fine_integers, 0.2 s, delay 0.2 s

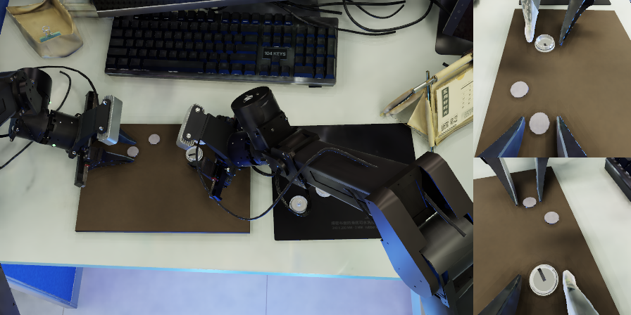R 379 91 26, 19 76 -63, 97 -25 -1, 42. L 384 218 23, 0 -80 -60, -100 -1 2, 32. Camera 23 -9 861, 38 4 -92, 3 -100 -3
37916,9081,2644,-19304,-14827,-9156,4178,38388,21822,2330,16802,-16483,8221,3199

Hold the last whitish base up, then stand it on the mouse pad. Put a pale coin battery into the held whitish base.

37930,9100,2544,-19283,-14829,-9193,3956,38240,21914,2174,16873,-16521,8069,2980
